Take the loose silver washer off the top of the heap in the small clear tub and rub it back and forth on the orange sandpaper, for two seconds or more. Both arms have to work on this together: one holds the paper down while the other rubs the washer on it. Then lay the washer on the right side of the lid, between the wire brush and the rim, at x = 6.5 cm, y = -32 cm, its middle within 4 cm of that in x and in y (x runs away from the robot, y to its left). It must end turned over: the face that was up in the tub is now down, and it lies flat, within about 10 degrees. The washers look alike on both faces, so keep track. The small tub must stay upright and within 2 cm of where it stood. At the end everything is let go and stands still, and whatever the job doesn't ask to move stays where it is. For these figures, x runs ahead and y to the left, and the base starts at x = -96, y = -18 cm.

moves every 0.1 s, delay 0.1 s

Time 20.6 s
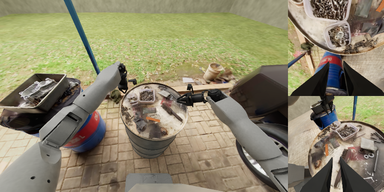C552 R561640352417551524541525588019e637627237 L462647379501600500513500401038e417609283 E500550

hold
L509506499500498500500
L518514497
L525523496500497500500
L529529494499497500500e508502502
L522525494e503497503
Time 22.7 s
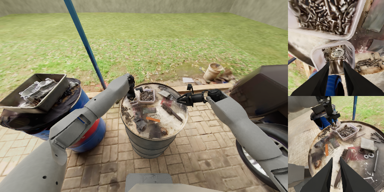C552 R561640352417551524541525588019e637627237 L475669377500600500520500402038e422613283 E500550

L499497501
L501498500
hold
hold
L500498500
L500498500
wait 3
L502506500
L503513500
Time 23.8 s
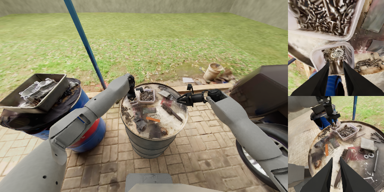C552 R561640352417551524541525588019e637627237 L474669378500600500520500402038e422613283 E500550

L504516500
L507513498
L507511497
L505508498
L503508499
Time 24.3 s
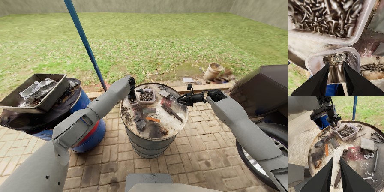C552 R561640352417551524541525588019e637627237 L475674378500600501521501402038e424614283 E500550

L503507499
L503507498
L503508498
L502507498
L503504498
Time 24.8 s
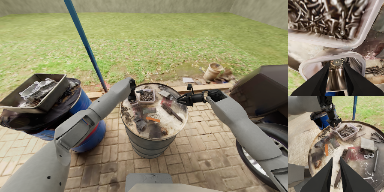C552 R561640352417551524541525588019e637627237 L475677379499600501521501402038e425615282 E500550

L503502498
L503502498499500499463
L502502498499500499463
L502502498500500500478
L502501498500500500478
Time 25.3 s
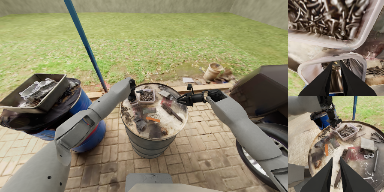C552 R561640352417551524541525588019e637627237 L475678379500600500521500402024e426615282 E500550

L502501499500500500478
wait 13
L500493500
L500487501
L501477501
L500467503
L497456508
L493449510
Re506493500 L492461510
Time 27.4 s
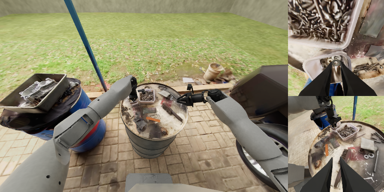C552 R561640352417551524541525588019e637627237 L479670376501600498520498402024e424613284 E500550

Re507492500 L493465509
R502498500 L495463505e486475510
R494497500 L496469503506500498490e480483501
R485499499 L495471508512500496490
R477499498 L498477504517499494490
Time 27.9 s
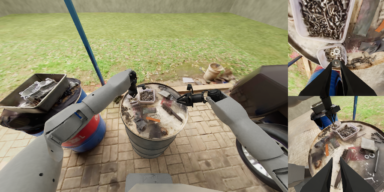C552 R561640352418552524541525588019e638626237 L479657378503600504519503402024e419608285 E500550

R471499497 L504488493517500494490
R468500496 L512497482515501493490
R471500498 L516497481516501493490
R473500499e494500507 L521495481517501492490e501535461
R473500499e496499507 L523495480517501493490e507537459
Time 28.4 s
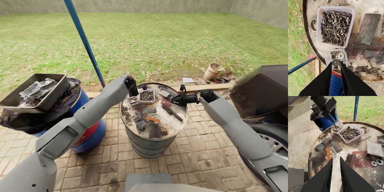C552 R549641352418552524541525588019e633629239 L485652375515593534521531407024e413618271 E500550

R475499499 L528496479519501492490e512540455
R478500500 L535497475520502491490e517542450
R476501500 L539497472522503490490e521542445
R476503499 L540498471523502490490e525542441
R477504499e494500507 L539498472524502489490e527540437
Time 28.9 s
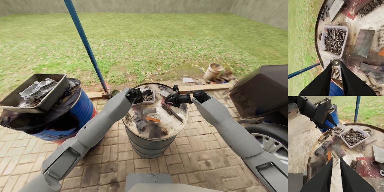C552 R538642352418551524541525588019e629631242 L496652368525579557524552418024e418634254 E500550

R480503501e496498507 L538497473524502490490e529536437
R488500501 L529497478518501492490e524527450
R491500502 L525498480517501492490e522522453
R488502501 L520499484515501493490e518516461
R487503501 L514500488511501495490
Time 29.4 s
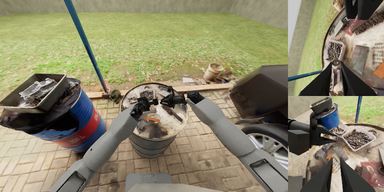C552 R531644352418552524541525588019e626632245 L510652360535554577531570436024e427646234 E500550

R491502500e503494505 L506497495505501498490
R492502500e505493505 L503493500507500498490
R492500501 L503490502511500497490
R495501503 L504495498510501497490
R493502501 L505500495507501497490
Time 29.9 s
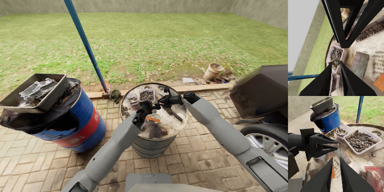C552 R526646352417551523540525588019e624632247 L514652357539539584536577448024e431650224 E500550

R495502500 L501498499504500499490
R493502500e504494504 L500496502505500499490
R492503500e504493505 L500494503508501498490
R494501501 L500494503508501498490
L498498501503500500490
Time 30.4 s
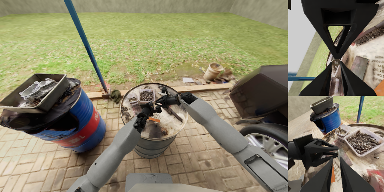C552 R522647352417551522540525588019e624632248 L517652355541527587539581456024e433651219 E500550

L497496502
L497493504
L497493504
L497493505
L498495503
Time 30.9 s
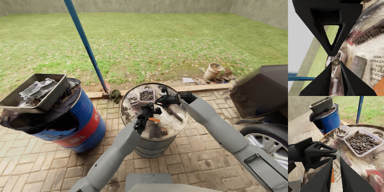C552 R523647353417551523540525588019e624632249 L517654355541527587539581456024e433651218 E500550

L498495503
L499497501
L499498501
L500498500
L500498500
L500498500
L500498500
L500498500
L500498500
L500498500
R500498500 L500498500
L500498500
R496502499
R491505500
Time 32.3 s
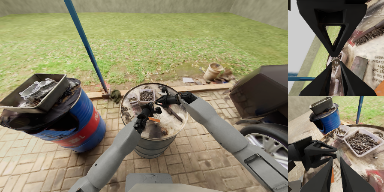C552 R523647353417551523540525588019e624632249 L517653355541526587539581457024e433651218 E500550

R492505499
R492503500
R491502501
R490502501e499497504
R491502501e500496505
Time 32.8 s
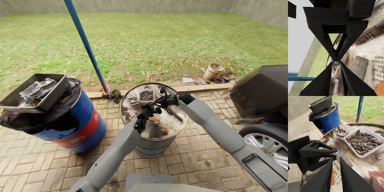C552 R520650353418552523541525588019e622632249 L517653355541526587539581457024e433651218 E500550

R494500502
R494501503 L499498501
R495502503 L500498500
R496499502
R496498500
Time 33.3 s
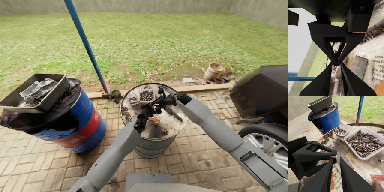C552 R518652354417551523541525588019e622632251 L517653355541527587539581457024e433651218 E500550

R497499500
R498499499
R498498499
R498498499
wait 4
R500499500501501500480
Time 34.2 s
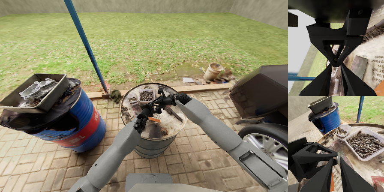C552 R517652354417551523540525588019e621632251 L517653355541527587539581457024e433651218 E500550

R500499501501501500480
R500498500500500500493
hold
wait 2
L500499500500500500514
L500498500500500500514
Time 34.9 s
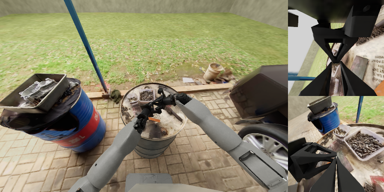C552 R517652355418551524541524588002e621632251 L517653355541526587539581457024e433651218 E500550

L500499500500500500513
hold
hold
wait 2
R506496496502499499498 L492502498
R512494493503499497498 L484505496
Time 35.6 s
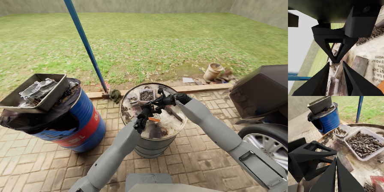C552 R517651355418551524541524588002e622632251 L517653355541526587539581457036e432651218 E500550

R514495490507497492498 L481507495496506501500
R517500491511496487498 L485509492491513503500
R516501491513495486498 L486505493491515504500
R513498490514495487498 L484499498493513504500
R512498490514495487498 L487499497492513503465
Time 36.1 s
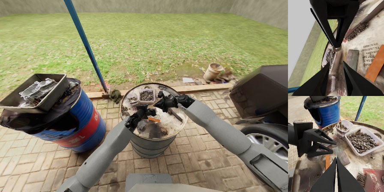C552 R521652349425560527537504593002e629628249 L510657351554537575528577442036e422647220 E500550

R513501489513495486498 L489502494491514503465
R513503488513495486498 L490503494492514504479
R512503488513495487498 L489503495492514504500
R511504487513495487498 L491504495492514503500
R511506487513495487498 L492504495492514503500
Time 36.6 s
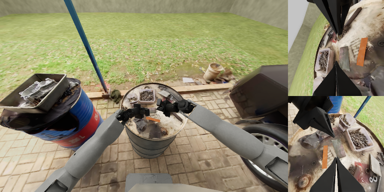C552 R526654343437569535527477593002e637622248 L507659347568549555509568427000e412641226 E500550

R509506487513495487498 L495505494491514504500
R509507488513495487498 L496505494491514504500
R508508488513495487498 L497504495492514503500
R508509489513495487498 L498505495492514503500
R507510490513495486498 L500508495491514503500
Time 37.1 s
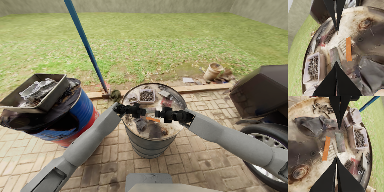C552 R529661335450572548508449585002e643617245 L505663342576561523482554418000e408636237 E500550

R505511491513495486498 L502507496491513503500
R503510493513496487498 L504507498492513503500
R503510495513496488498 L508507497492514502500
R502510497512496488498 L509507497492513502500
R501508499510496490498 L509506499493510501500
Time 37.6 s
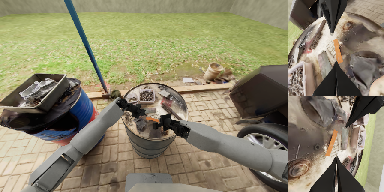C552 R530668330462571560488432573002e645616245 L506669338575566496460540417000e410634247 E500550

R500505502508497492498 L508504500495508501500
R501502503505499496498 L506501501497505500500
R499500504503500498498e496505497 L505501501
R499502503503500498498e495506496 L505502500499501500500
R498506499502499497498 L505504498
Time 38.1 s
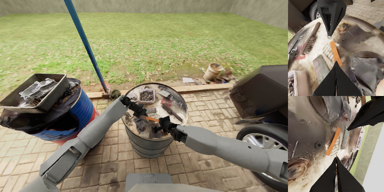C552 R531670331468566568476425561002e644616246 L509673338572567482450532420000e416633253 E500550

R498510495501499497498 L507504498499502500500
R499506499502499498498 L506504499
R500502501 L504502500
Re498503496 L502499500
R501498501e498503496 L501498500
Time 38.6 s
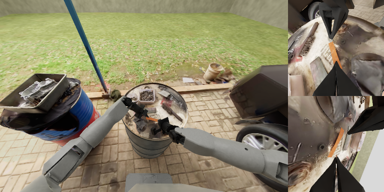C552 R530673330469565569473424560002e643618245 L511675337572567479448531420000e417634254 E500550

L500498501
hold
L501498500
hold
hold
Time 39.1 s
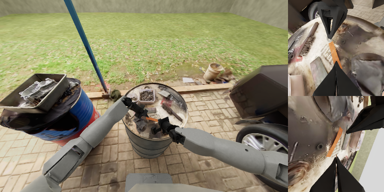C552 R530673330469565569473424559002e642619244 L511675337572567479448531420000e418634254 E500550

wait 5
R501505500 L501505501
R502509501 L502510502
R502510500 L502511502
R501507500 L502508501
R500505501 L501506501
R500505501e495507492 L500506501
